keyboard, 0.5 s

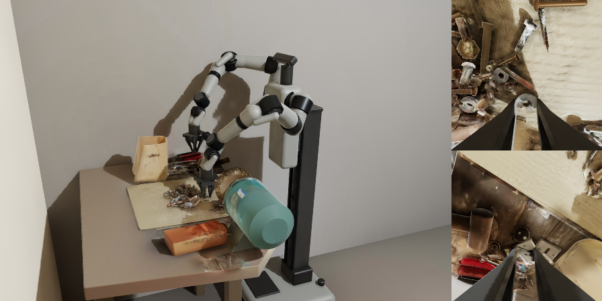R -153 674 1849, 1 100 0, -66 0 -75, 21. L -83 794 1592, 2 100 2, 93 -2 38, 23. Camera 806, 0 34 94, 100 0 0

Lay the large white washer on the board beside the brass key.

L> d2 r33 w2 k1 e1 x10
